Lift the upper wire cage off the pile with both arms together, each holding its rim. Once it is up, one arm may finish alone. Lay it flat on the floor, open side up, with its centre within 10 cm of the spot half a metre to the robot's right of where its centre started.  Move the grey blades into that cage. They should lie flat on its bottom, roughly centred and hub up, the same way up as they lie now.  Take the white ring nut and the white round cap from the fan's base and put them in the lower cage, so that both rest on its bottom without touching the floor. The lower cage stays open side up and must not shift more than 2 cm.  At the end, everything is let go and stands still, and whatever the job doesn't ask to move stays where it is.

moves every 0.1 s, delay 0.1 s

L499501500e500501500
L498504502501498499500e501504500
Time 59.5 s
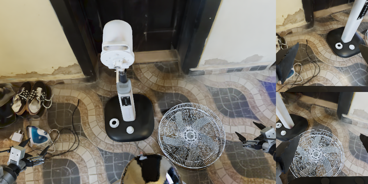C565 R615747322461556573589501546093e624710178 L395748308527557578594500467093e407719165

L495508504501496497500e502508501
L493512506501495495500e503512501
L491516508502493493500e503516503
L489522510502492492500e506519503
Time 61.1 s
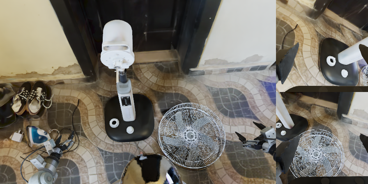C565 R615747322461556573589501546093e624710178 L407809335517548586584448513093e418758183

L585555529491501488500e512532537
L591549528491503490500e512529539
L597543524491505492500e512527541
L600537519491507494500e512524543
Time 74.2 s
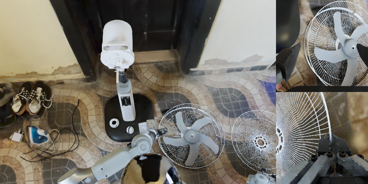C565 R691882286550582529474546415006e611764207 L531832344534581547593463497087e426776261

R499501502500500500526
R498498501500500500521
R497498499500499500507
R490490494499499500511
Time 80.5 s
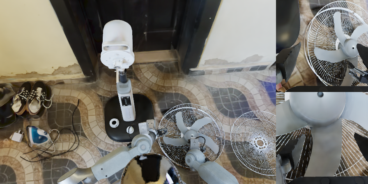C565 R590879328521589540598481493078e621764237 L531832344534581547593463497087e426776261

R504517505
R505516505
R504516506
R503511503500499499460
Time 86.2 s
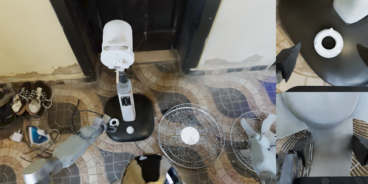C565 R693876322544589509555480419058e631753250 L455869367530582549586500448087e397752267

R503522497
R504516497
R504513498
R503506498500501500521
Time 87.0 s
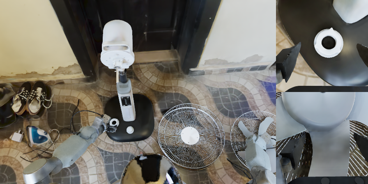C565 R694885321544589508554480418078e626758256 L455869367530582549586500448087e397752267

R488479496
R484471500
R481468503
R486478503
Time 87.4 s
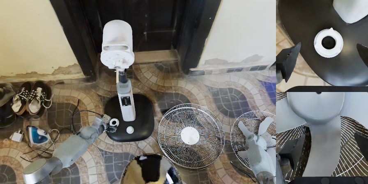C565 R690876319545589507553479418079e631753248 L455869367530582549586500448087e397752267

R487477502
R486472499e515478486
R485465501e517474486
R490478502
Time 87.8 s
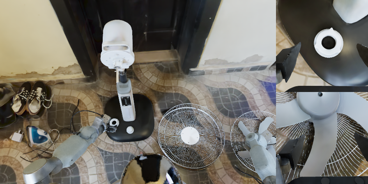C565 R685865319545589507553480418079e637746242 L455869367530582549586500448087e397752267

R488480500
R486474498
R485465502
R489478502
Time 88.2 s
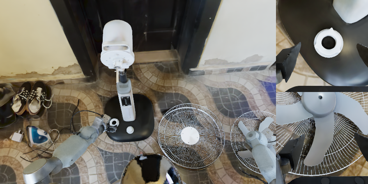C565 R680853319545589507554480418079e642737238 L455869367530582549586500448087e397752267

R489479500
R487474497
R486465501
R490478501
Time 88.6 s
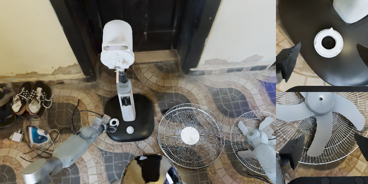C565 R676844319544589507554480418079e645730237 L455869367530582549586500448087e397752267

R490479500
R488477497
R489472501
R490478500
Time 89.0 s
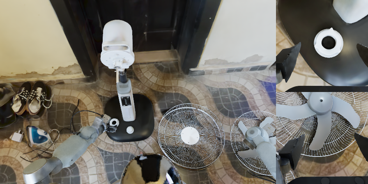C565 R671833319544589508554480418079e648720237 L455869367530582549586500448087e397752267

R494489499
R495491499
R495491498
R496489500
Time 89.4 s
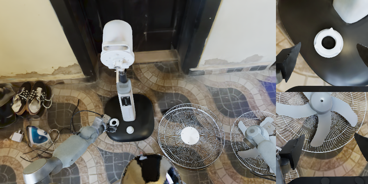C565 R669828319544589508554480418079e649714238 L455869367530582549586500448087e397752267

R497491499
R497493499
R498495500
R498496499
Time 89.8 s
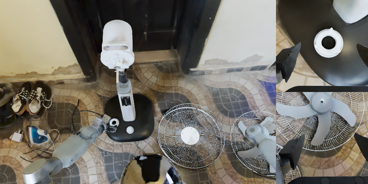C565 R668825319544589508555480419079e650709239 L455869367530582549586500448087e397752267

R498496499
R498496499e500496500
R498497499
R499499499
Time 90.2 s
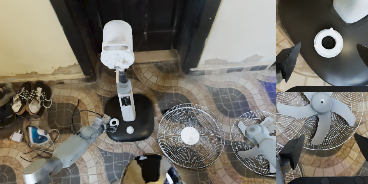C565 R667823319544589508554480419079e650707239 L455869367530582549586500448087e397752267

hold
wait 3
L502507499503500498500
L504514498507500496500
L503520497505500497500
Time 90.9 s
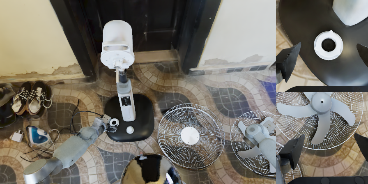C565 R667823319544589508555480419079e650707239 L456870368532579553585500448087e398753267

L503519501
L505515510
L506515511
L502508508500500500460
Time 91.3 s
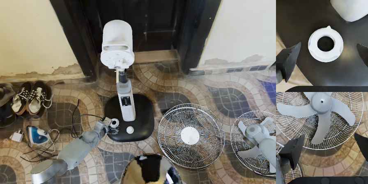C565 R667823319544589508554480419079e650707239 L459878369533577554585500448087e402757268

L498503504500500500460
L497500503501499500460
L499499503501499500460
L500499502500500500460
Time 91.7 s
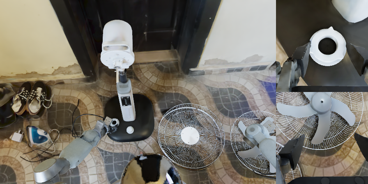C565 R667823319544589508554480418079e650707239 L458878370533577555585500448057e404758269

L501499501500500500460
L500499502500500500460
L497490497
L494480493
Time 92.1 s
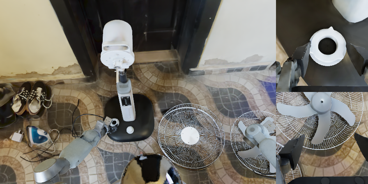C565 R667823319544589508554480418079e650707239 L459878369533577555585500448057e403758268

L492473492
L495473490
L501483494
L502494497
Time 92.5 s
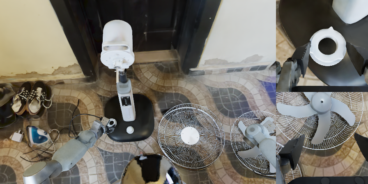C565 R667823319544589508554480418079e650707239 L455868366533577555585500448057e396753265

L503500499
hold
hold
L511500495
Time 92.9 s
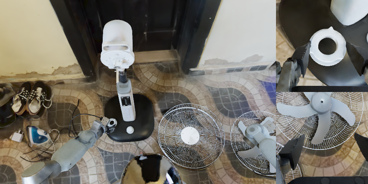C565 R667823319544589508554480418079e650707239 L456868366534577555585500448057e396753264

L523498491
L535497488
L537497488
L535497487
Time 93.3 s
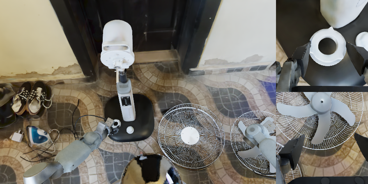C565 R667823319544589508554480418079e650707239 L464867364533577555586501448057e397754264

L535497486
L535498487
L535498487
L534499487
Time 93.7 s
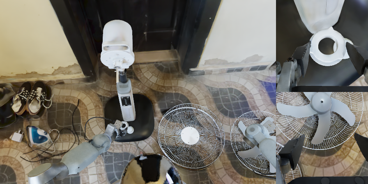C565 R667823319544589508554480418079e650707239 L479866359533577555586501448057e401757264

L535499486500502500490
L535499486500505500490
L534499487500507500490
L533499489500507500490
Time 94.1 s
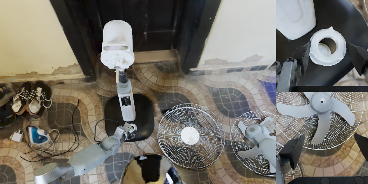C565 R667823319544589508554480418079e650707239 L491866355535577554583500445057e404760265

L534498490500507500490
L534498489500507499490
L533499489500508499490
L532500489500508500490
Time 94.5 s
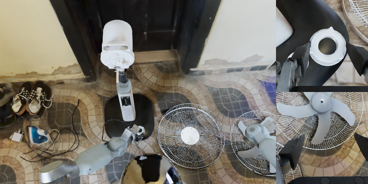C565 R667823319544589508554480418079e650707239 L504866351540577550578500437057e409762268

L532500490500507501490
L532500490500507500490
L532499490500507500490
L531500490500507500490
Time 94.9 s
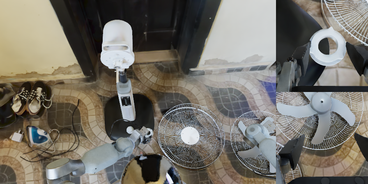C565 R667823319544589508554480418079e650707239 L517866347545577545571500430057e414764272

L533500490500508500490
L532500490500508500490
L530500490501507500490
L531500490501507500490
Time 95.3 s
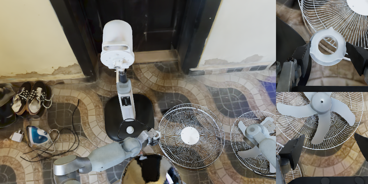C565 R667823319544589508554480418079e650707239 L530865343550577541564500423057e421766275

L532501489500507501490
L532500490500507501490
L531500490500507500490
L529504490500508500490
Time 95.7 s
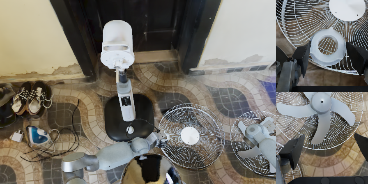C565 R667823319544589508554480418079e650707239 L544865339553577536556500417057e429768279

L529508491500508500490
L525516493501505501490
L521523494
L514530494
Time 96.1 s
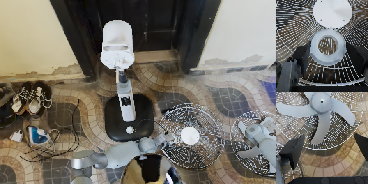C565 R667823319544589508554480418079e650707239 L556869336556577531549500413057e438769282

L510534494
L505531497
L503527497
L500521499
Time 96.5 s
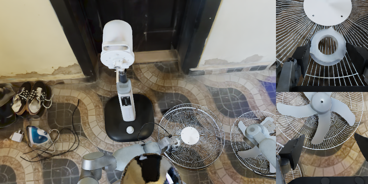C565 R667823319544589508554480418079e650707239 L561880334556577531549500413056e448772280

L498517499
L498509500500501500514
L498503499500501500514
L499499499500500500512
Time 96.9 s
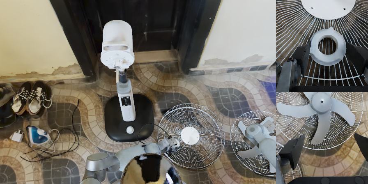C565 R667823319544589508554480418079e650707239 L561885333556577531548500412064e451773279

L498497499500500500505
L493487497
L488476495
L482465496
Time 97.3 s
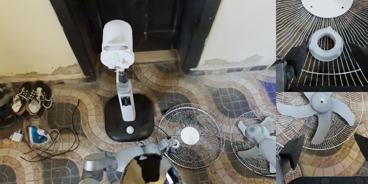C565 R667823319544589508554480418079e650707239 L558883332555577531548500413069e447773279

L480460495
L472456495
L468454494
L466453494
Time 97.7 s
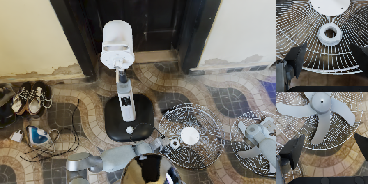C565 R667823319544589508554480418079e650707239 L546869330555578531549500413069e429768279

L466452494
L466452494
L465453495
L466453495
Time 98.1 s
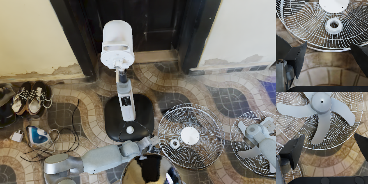C565 R667823319544589508554480418079e650707239 L529849327555577531549500413069e407756275

L465454495e459462495
L465454494e461459494
L464455494
L464456492
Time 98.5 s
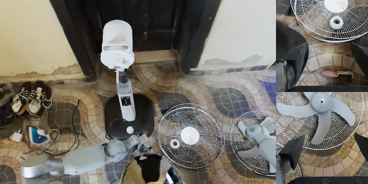C565 R667823319544589508554480418079e650707239 L513832325555577531549500413069e392742270

L463455494
L469460496
L474466496e479465484
L488481497e489478494
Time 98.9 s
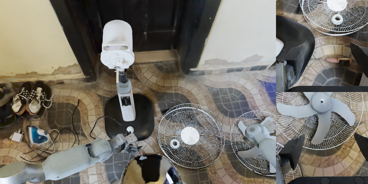C565 R667823319544589508554480418079e650707239 L501819323556577531549500413069e382730263

L497493499
L502500497
hold
hold
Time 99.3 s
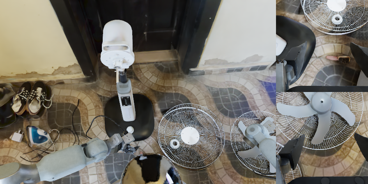C565 R667823319544589508554480418079e650708239 L498816322556577531548500412069e379724260

hold
R488502503500498500500 L488497499500499500500
R476504505501495500500 L476495499500498500500
R465506508502493502500 L466495499500497500500
R463507508501493502500 L467494498500497500500
R463507509501493501500e495525495 L466494498500497501500
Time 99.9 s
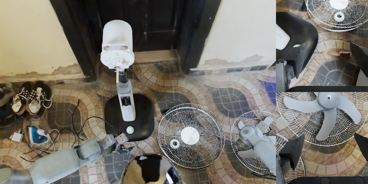C565 R657825320543589512560481423079e649713238 L487813321555577533551500414069e375718253

R461507509502492502500 L467494498500497500500
R462506509502492502500 L466494499500497500500
R463506509501493501500 L465495499500497501500
R463507508501493501500 L466494499501497501500
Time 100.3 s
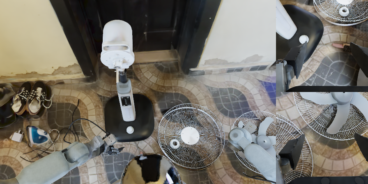C565 R645827323541589517567483428079e648720237 L476811320554577534554500416069e372711244

R462506509501492502500 L466494499501496500500
R463506508501492502500 L466494498500496500500
R463506509502493502500 L465495497499497500500
R463506508501493501500 L465495499500497500500
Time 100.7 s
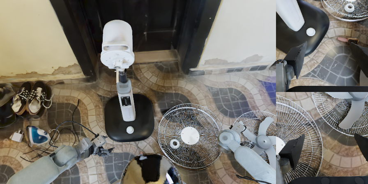C565 R631830326538590522574485435079e645730237 L463809319552577537558500419069e371703234

R464506508501493501500 L464494501501496501500
R463506509502493502500e494515508 L465494500500496501500
R464506508501492501500e494513509 L467494500500497501500
R464505508501492501500 L480497502
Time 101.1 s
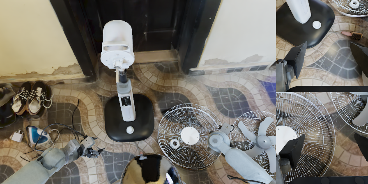C565 R618833328534590527581487442079e641738239 L449806317551577539562500421069e371697226

R463506508501493502500 L492499502
R464506508501493502500
R464506508502493501500
R464506508502493501500
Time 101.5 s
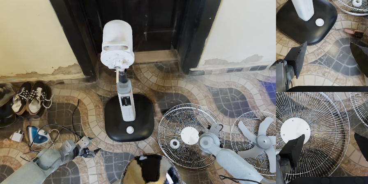C565 R602835332530590533587489451079e637746242 L446806318550577540563500422069e371696223

R463506507501492501500
R465505508501492501500
R465506508501493501500
R466507508501493501500
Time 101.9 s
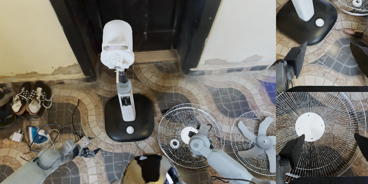C565 R590838334526590536591490460079e632752244 L446806318550577540563500422069e371696223

R466507507501493501500e489512512
R466507507501493501500e489512512
R466507508501493501500
R466508508501493501500
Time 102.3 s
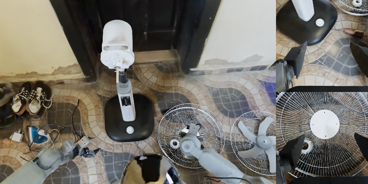C565 R576840337521589540595492469079e627758248 L446806318550577540563500422069e371696223

R467509508501493501500
R466509507501493501500
R467509507501493501500
R466509507501492501500
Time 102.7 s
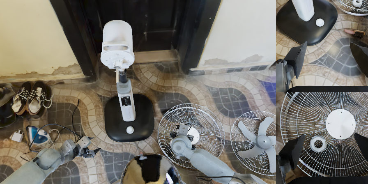C565 R561844340515589543598494479079e620764252 L446806318550577540563500422069e371696223

R467510508501490501500
R467510508502490502500
R469510507502490501500
R468511506501490501500
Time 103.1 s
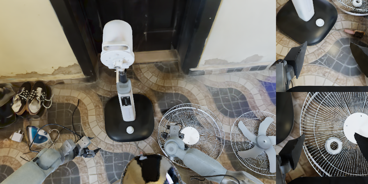C565 R549847342508588547600496491079e615767255 L446806318550577540563500422069e371696223

R467511507501490501500
R469511508502490501496e491501519
R469512507501490501500e492500520
R470512508501490500495
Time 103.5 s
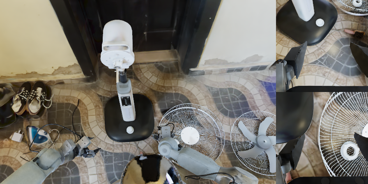C565 R534852345498587549600498507076e610769261 L446806318550577540563500422069e371696223

R468511508502490501500
R468512507502490501500
R470513507501490501500
R469512507501490501500e488498522
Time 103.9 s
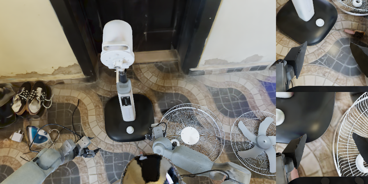C565 R522856347490586550598500520074e606770266 L446806318550577540563500422069e371696223

R470512508502490500500e488497524
R469512508502490500500
R469512508502490501500
R470512508502490501495
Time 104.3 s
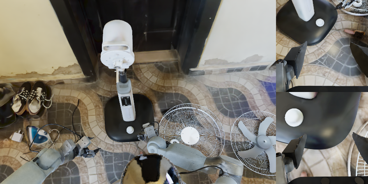C565 R509861350482585550594501534073e600770274 L446806318550577540563500422069e371696223

R471513508501491500495
R483508505501495500500
R485506505501495500500e492495515
R484508504501494500500e492494517
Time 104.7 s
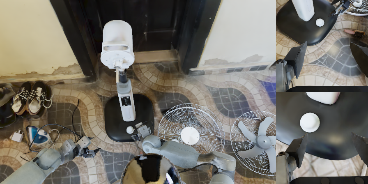C565 R498865351475584548589501545069e594771279 L446806318550577540563500422069e371696223

R482506506501494501500
R489505504501496500500
R493504504501497500500
R491503503
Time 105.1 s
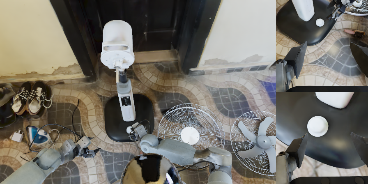C565 R493867353471583548586501550069e591769283 L446806318550577540563500422069e371696223

R492503503501498500500
R492502502501497500500
R494502502e497496509
R496502503e497495509
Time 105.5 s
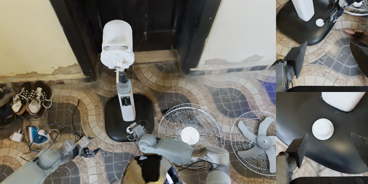C565 R489868353469583547585501553069e589769285 L446806318550577540563500422069e371696223

R496501503500498500500
R496501501
R496501502501499500500
R496501500
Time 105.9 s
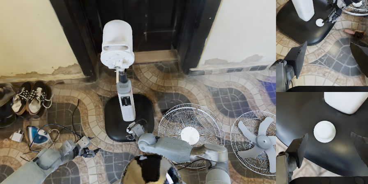C565 R488868354469583547584501554069e588768287 L446806318550577540563500422069e371696223

R498501500
hold
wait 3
R497506502
R495513504
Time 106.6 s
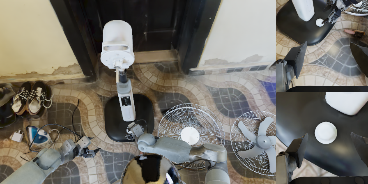C565 R487869354468582547584501555069e586769287 L446806318550577540563500422069e371696223

R495517505
R497517506
R497517506
R497517506
